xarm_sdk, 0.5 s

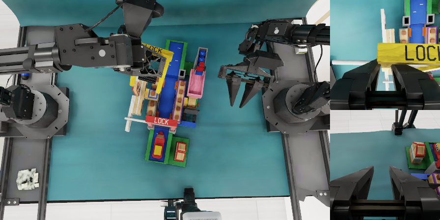R -15 -218 181, -89 22 -40, 20 98 9, 23. L 68 80 304, 36 3 -93, -25 -96 -12, 12. Camera -164 7 800, 21 0 -98, -2 -100 0
right.set_servo_cartesian([-14.7, -217.8, 180.8, 167.1, -65.9, -179.8])
right.set_gripper_position(311)
left.set_servo_cartesian([67.7, 79.7, 303.8, -172.5, -20.0, -17.0])
left.set_gripper_position(164)

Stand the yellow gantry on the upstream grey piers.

right.set_servo_cartesian([-14.6, -218.0, 180.9, 167.3, -66.1, -179.9])
left.set_servo_cartesian([133.3, 18.7, 219.2, -179.5, -42.5, -10.8])
left.set_gripper_position(0)
